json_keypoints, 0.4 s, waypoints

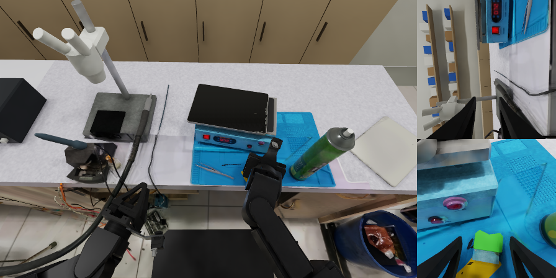R 454 -156 40, 68 -30 -67, -39 -92 1, 60. L 340 183 128, 92 -34 -18, -16 6 -98, 29. Base. Camera 218 24 587, 50 0 -86, 0 -100 0
{"right": {"points": [372.2, -119.7, 120.5, 469.6, -119.0, 39.9, 438.4, -192.1, 40.7]}, "left": {"points": [229.5, 223.6, 149.1, 336.4, 184.5, 104.0, 344.4, 181.4, 152.1]}, "base": [0.0, 0.0, 0.000]}

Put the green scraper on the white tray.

{"right": {"points": [373.7, -120.5, 119.0, 471.8, -121.8, 39.1, 438.4, -194.8, 39.7]}, "left": {"points": [229.2, 222.5, 149.1, 336.1, 183.4, 103.7, 344.2, 180.3, 152.3]}}
